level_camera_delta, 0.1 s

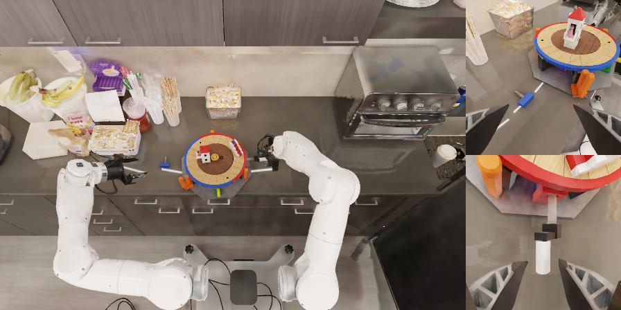R 144 1151 672, -24 92 31, -12 -34 93, 34. L -393 1060 582, 62 61 49, 61 1 -79, 77. Camera 1234, 0 86 51, 100 1 0

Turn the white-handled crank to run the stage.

R497504503500500500499 L500500500500500500501
